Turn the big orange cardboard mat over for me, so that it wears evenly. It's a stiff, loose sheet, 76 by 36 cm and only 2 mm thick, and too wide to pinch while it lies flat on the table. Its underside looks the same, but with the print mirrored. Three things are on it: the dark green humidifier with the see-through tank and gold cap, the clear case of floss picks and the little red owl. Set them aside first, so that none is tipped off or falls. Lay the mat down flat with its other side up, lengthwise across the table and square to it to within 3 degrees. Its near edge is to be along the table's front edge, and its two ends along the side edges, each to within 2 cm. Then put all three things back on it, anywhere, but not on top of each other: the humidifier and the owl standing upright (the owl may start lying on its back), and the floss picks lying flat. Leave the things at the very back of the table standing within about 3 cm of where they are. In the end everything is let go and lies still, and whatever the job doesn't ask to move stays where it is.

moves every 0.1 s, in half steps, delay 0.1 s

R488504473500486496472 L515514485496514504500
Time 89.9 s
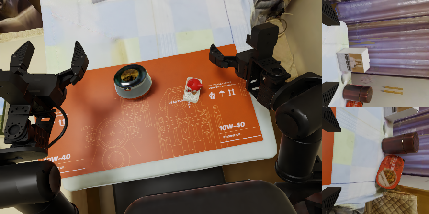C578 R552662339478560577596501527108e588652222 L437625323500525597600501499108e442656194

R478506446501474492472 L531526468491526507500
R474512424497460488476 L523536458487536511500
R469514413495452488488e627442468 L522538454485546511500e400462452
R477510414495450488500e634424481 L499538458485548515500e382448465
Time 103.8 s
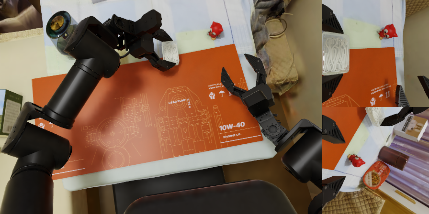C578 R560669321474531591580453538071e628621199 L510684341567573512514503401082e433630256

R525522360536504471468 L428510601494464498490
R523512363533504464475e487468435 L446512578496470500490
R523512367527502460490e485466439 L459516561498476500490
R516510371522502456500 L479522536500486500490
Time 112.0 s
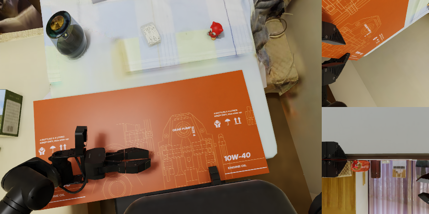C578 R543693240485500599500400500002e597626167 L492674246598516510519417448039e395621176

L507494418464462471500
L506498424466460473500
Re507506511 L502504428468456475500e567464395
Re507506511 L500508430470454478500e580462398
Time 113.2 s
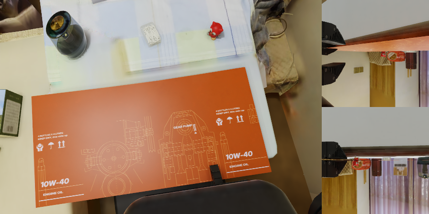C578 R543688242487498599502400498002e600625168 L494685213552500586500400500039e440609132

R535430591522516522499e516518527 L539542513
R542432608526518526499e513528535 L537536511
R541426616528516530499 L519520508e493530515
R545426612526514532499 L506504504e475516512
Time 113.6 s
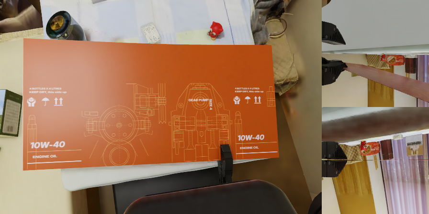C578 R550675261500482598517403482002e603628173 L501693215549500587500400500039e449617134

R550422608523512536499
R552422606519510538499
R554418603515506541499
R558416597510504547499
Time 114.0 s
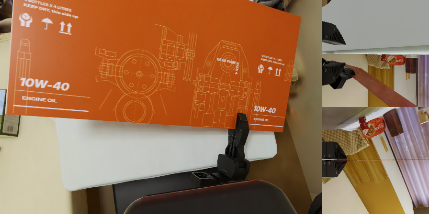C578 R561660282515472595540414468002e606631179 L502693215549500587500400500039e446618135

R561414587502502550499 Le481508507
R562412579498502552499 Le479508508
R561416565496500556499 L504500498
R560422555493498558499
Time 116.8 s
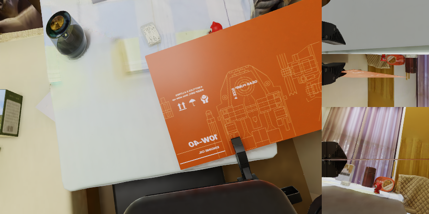C578 R555670260471480594510596524002e606615164 L502693215549500587500400500039e440621138

R467582407469518518499
R474576420473518512499
R484558451483510507499
R492546473492504503499e491524509
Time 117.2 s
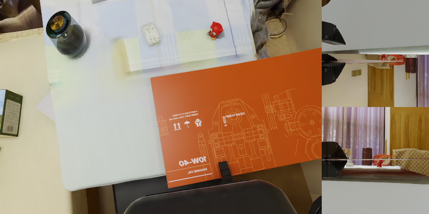C578 R549687243484498599501600502002e595614157 L502693215549500587500400500039e440621138

R499532492e504530520
R496524500
R498512500
R500504500
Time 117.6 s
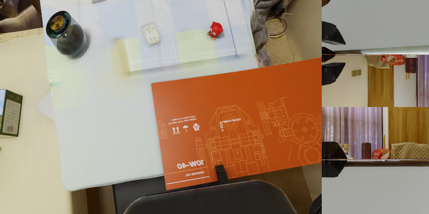C578 R548693241485500599500600500002e594618159 L502693215549500587500400500039e440621138

hold
hold
L516500531
L533500563
L540492577
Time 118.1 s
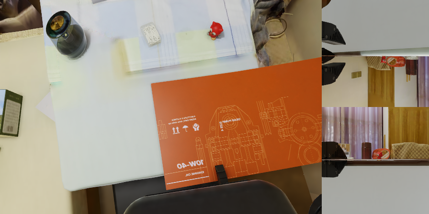C578 R548693241485500599500600500002e594618160 L503694218549501587501400501039e441622139

Re513508511 L538492573
Re517510515 L532494557500500496460
L527492544502500496460
L514494523502500498471
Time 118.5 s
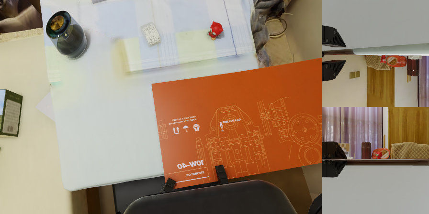C578 R548693241485500599500600500002e595620161 L510694231549500587500400500018e444627142

L505496508500500500491
R500498500500500500529
R498498498500500500529e513508513 Le487506507
R500500498500500500523e513508513 Le487506507
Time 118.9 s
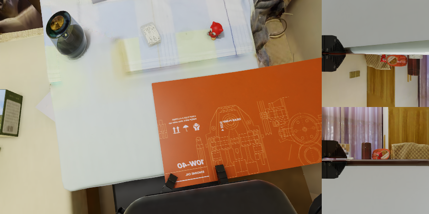C578 R549693241486500599500600500013e596620161 L511693233549500587500400500002e444628142

R498500502500500500509
R521502468 L472500496
R541502433 L443500491
R551510412 L411500487
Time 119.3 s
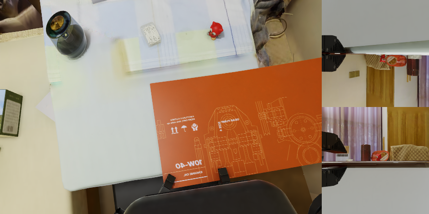C578 R551692237486498599499600502029e598619162 L508693233549500587500400500002e440628143

R553508412 L399500484
R555508444497498484471 L385500481
R556508474500498470471 L379500480
R565504487505500460480 L377500480
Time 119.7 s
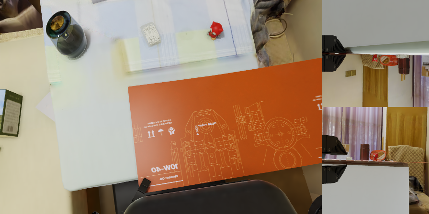C578 R561693224485499599507600501012e600614160 L486693230549500587499400500002e427622144

R576504484506500454500 L377502480e449464506
R570504483503500458500 L377500478e455466506
R559504487503502464500 L373500478
R533502493502502480500 L375502480
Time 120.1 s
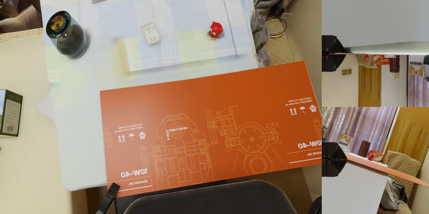C578 R573693221485500599532594505000e600613159 L464693226549500587499400500002e416616145

R512502497 L377502478
R502502496 L383500479
R502502498 L391500481
R502502498 L409502485e485498513
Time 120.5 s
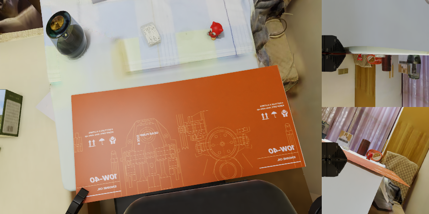C578 R577693221485500599540591506000e600613159 L436693222549500587500400500002e406612151

L423502488e491504509
L454500494
L484500499
hold
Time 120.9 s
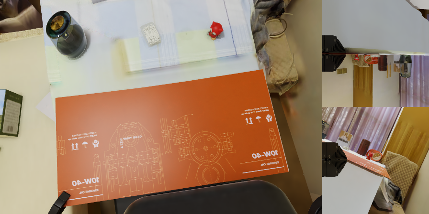C578 R577693221485500599540591506000e600613159 L424693220549500587500400500002e403611153

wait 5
L500500500500500500525
L500500500500500500525
L501500468500500500520
L501500436500500500508
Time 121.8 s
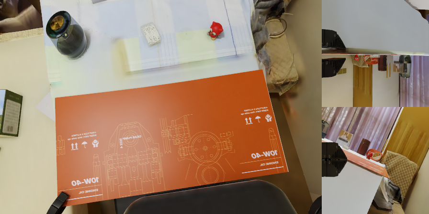C578 R577693220485500599540591506000e599613159 L423693219549500587500400500021e404611153

L503504416
L503502416
L512502451503492508474
L519502485505484518474
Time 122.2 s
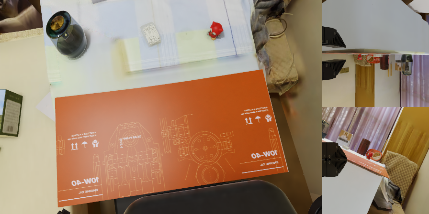C578 R577693220485500599540591506000e599613159 L423693205548500588502400499022e408611149

L528498502508476525482
L532496503512472529500e585500445
L536496501512468529500e598508448
L528496504512466531500
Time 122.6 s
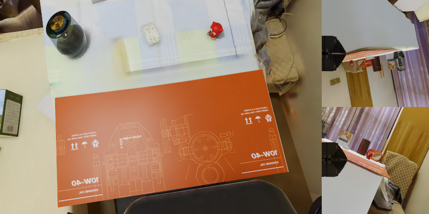C578 R577693220485500599540591506000e599613159 L429694204531503595521402496000e421611140

L528496504510474527500
L524496506510478523500
R496500528 L510498527507488513500
R492500556 L500500546
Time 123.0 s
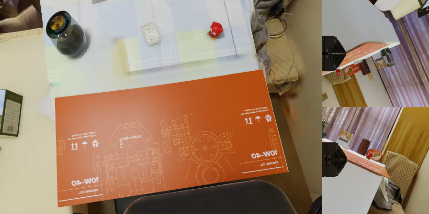C578 R577694221486501599541591505000e600613159 L433694205513501599540408495000e436614135

R486496577 L493496560
R486496581 L493494562
R486494573 L496494556
R487494565 L496494550
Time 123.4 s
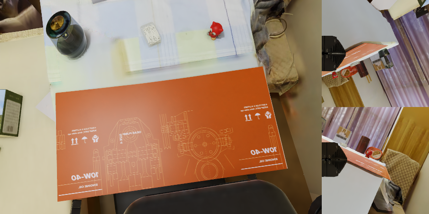C578 R576694233486502599541591504000e602615162 L432694214512501599540409496000e435615136

R490494551 L497496540
R491494541 L497496532
R494496522 L501496518
R495496510 L503496508
